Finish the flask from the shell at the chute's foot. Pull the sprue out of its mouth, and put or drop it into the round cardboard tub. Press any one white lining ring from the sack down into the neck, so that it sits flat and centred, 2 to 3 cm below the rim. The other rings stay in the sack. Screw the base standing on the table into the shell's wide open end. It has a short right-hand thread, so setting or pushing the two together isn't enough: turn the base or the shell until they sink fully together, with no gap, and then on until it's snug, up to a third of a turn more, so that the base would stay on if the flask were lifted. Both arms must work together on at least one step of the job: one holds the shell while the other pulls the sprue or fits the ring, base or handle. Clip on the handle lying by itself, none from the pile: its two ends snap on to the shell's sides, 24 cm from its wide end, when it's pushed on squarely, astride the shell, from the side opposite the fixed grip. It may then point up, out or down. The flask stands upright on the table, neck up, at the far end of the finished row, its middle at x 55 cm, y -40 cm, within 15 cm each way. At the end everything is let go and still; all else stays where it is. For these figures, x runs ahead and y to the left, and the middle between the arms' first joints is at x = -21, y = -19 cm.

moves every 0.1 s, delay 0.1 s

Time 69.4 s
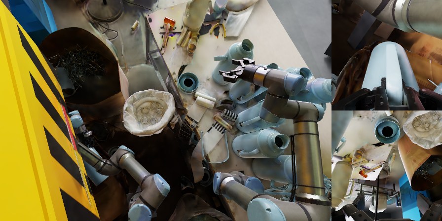C575 R589694355452567556424500435087 L394858256529544415446434447022

L502493497498502503490
hold
hold
hold
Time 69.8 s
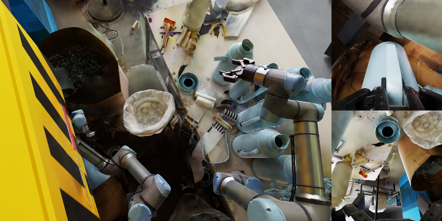C575 R589694355452567556424500435087 L395854254524542412449428452022

hold
L502499503500501502490
L504498515503504508490
L507494532507509517490
L513489550512514527490
L521480564517518534490
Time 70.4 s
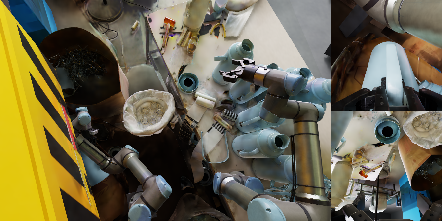C575 R589694355452567556424500435087 L396852261511549413456424452022

L533469576523520539490
L546455582530520541490
L563441583537519542490
L578427576543518540490
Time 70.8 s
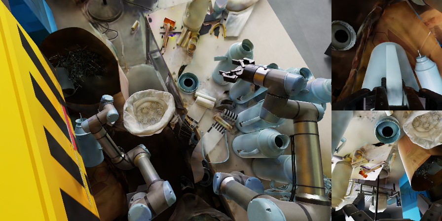C575 R589694355452567556424500435087 L409840289462566435481426436022

L592415561548517536490
L600407541552515531490
L604404519553513524490
L599406497553511517490
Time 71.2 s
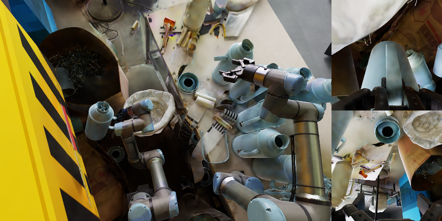C575 R589694355452567556424500435087 L443808311422562489490471405022

L589413478550510510490
L574425466545509505490
L558440462537507501490
L540456466527505500490
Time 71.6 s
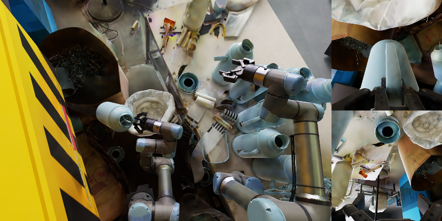C575 R589694355452567556424500435087 L474777303416544533479529407022

L523474477517503499490
L509489490507501500490
L502498498
hold
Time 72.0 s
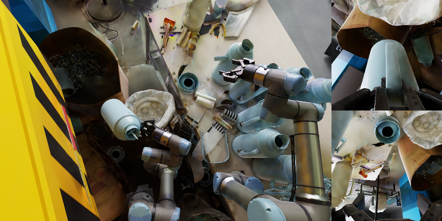C575 R589694355452567556424500435087 L483768296418536544475547415022

hold
hold
L503499505499502499490
L510497517497505497490
L522494533494510495490
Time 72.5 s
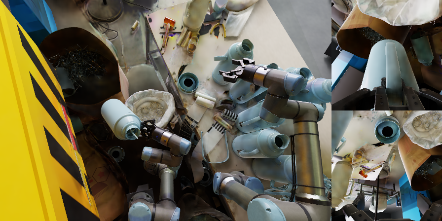C575 R589694355452567556424500435087 L483768297418537545475546415022

L534489548491515494490
L546483558488521492490
L556474562487525491490
L565464561487528491490
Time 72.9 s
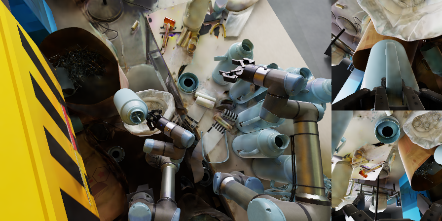C575 R589694355452567556424500435087 L496764315433550555461539417022

L571455555488531492490
L574447546489532492490
L574440535490532492490
L571437524492530493490
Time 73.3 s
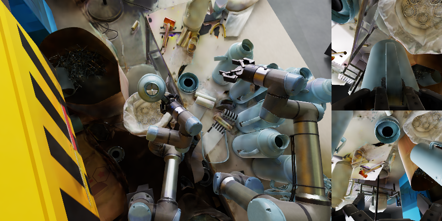C575 R589694355452567556424500435087 L522748335463565566435532432022

L563438513495528494490
L553445505497524496490
L540455500498519497490
L525471499499511498490
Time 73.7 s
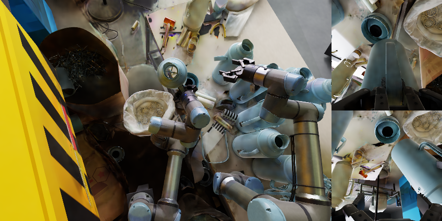C575 R589694355452567556424500435087 L544727340491572569417534455022

L511486499500505499490
L503495500
L501497500
L500498499
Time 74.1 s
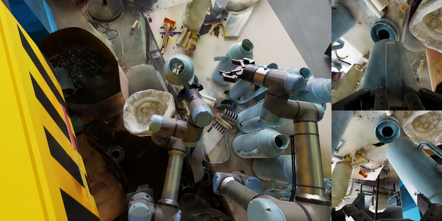C575 R589694355452567556424500435087 L548723340497572569415534460022

L500498499
L500498499
hold
hold
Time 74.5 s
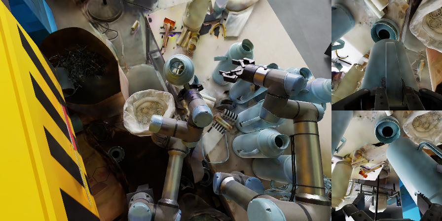C575 R589694355452567556424500435087 L548722340497572569415534461022

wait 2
L502501503499502501490
L509505510497507505490
L518511520493514510490
L526517526491521515490
L532521529490525517490
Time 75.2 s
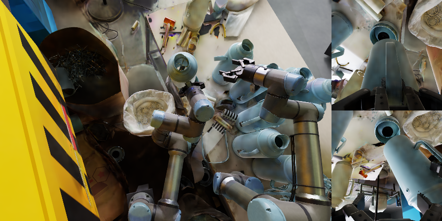C575 R589694355452567556424500435087 L552725345499576565408525469022

L533523529490526517490
L531523526490525515490
L525520520492521511490
L517514512495514507490
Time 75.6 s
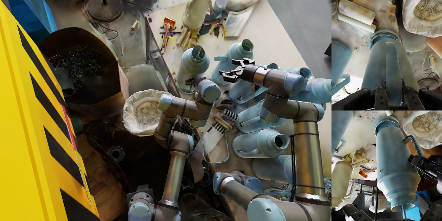C575 R589694355452567556424500435087 L563733355502584555400503498022

L508506505498506503490
L503501501
hold
hold
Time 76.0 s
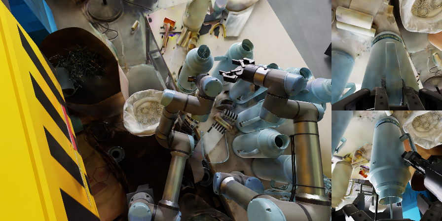C575 R589694355452567556424500435087 L566736358503586552400499507022

hold
L501502499
L501506499499500500490
L501508499
L501508499
L500505500
L500502500
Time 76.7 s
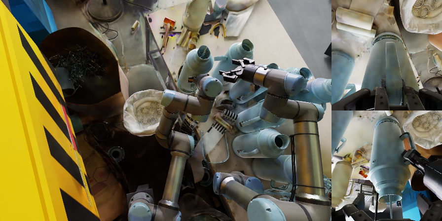C575 R589694355452567556424500435087 L567737357503586551400499507022

L500503500
L500503500
L500502500
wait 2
L500506500
L500514500
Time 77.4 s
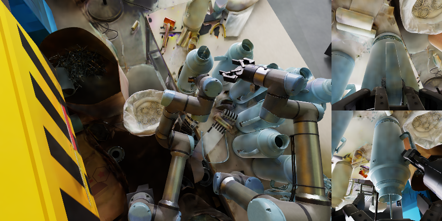C575 R589694355452567556424500435087 L567738357503586551400499507022

L500516500
L500509500
L500502500
hold
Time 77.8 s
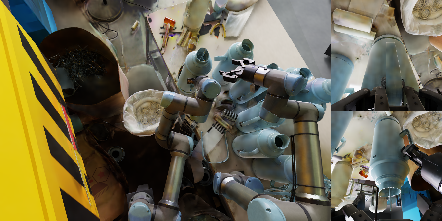C575 R589694355452567556424500435087 L567742357503586551400499507022

hold
hold
L500500500499500499540
L500500500499500499540
L500500500499500500540
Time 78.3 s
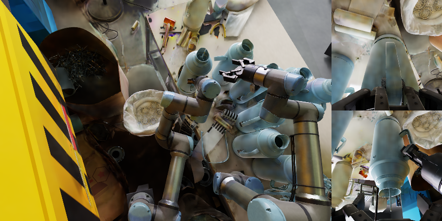C575 R589694355452567556424500435087 L567742357503586550400500507028

L500499500500500500540
L500499500500500500540
L501500500500500500527
L500500500500500500514
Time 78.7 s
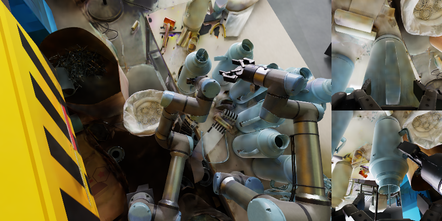C575 R589694355452567556424500435087 L567742357504586550400500507080

hold
hold
hold
hold
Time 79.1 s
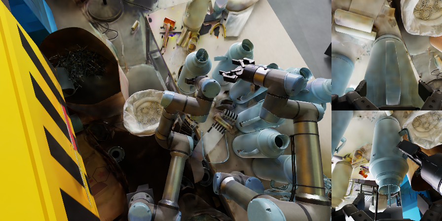C575 R589694355452567556424500435087 L567742357504586550400500507087

L498497501500502500500
L495490503500506498500
L490480505500511496500
L485469507501517494500
L481458507503522493500
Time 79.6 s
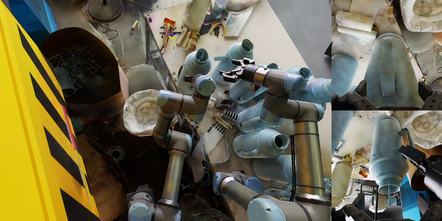C575 R589694355452567556424500435087 L565737358511586550401503517087

L478448507507525492500
L476440504510526492500
L474435501513526492500
L474432498515524493500
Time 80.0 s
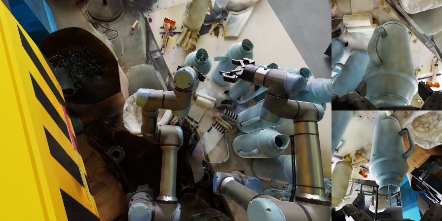C575 R589694355452567556424500435087 L557718360535579550412509547087

L475435496516522494500
L478442495515518495500
L483455494513514496500
L489471496509508497500
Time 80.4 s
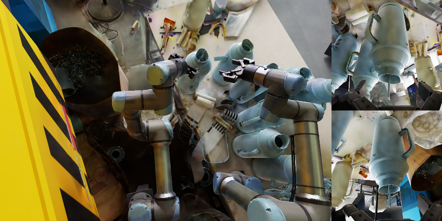C575 R589694355452567556424500435087 L548695358554565553429503570087

L495488498504503499500
L498497500
hold
hold
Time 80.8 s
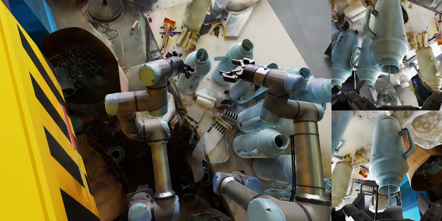C575 R589694355452567556424500435087 L546690358558562554432500573087

hold
L505502505
L517508519
L534517536
L548528549
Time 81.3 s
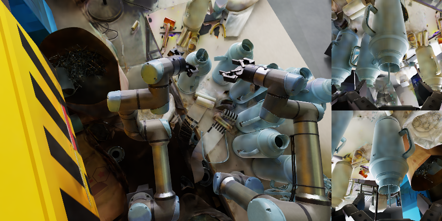C575 R589694355452567556424500435087 L550691362558561554432500573087

L555532549
L552532542
L537524527
L518513513
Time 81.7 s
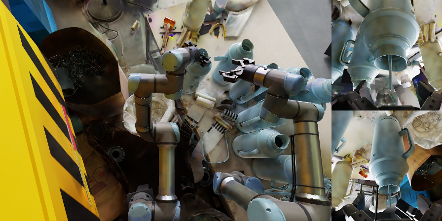C575 R589694355452567556424500435087 L568700378558561554432500573087

L504505504
L500503501
L500503501
L500503501
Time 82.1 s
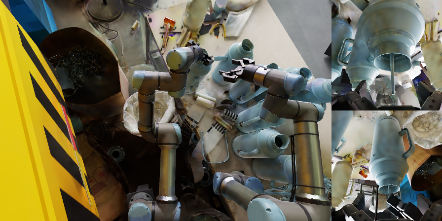C575 R589694355452567556424500435087 L570702380558562554432500573087

L500502501
hold
hold
L500501500500500500460
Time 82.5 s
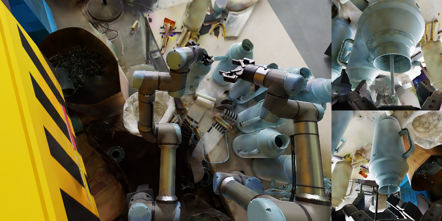C575 R589694355452567556424500435087 L570703380558562554432500573087

L500501500500500500460
L500501500500500500460
L500499500500500500460
L500499500500500500460
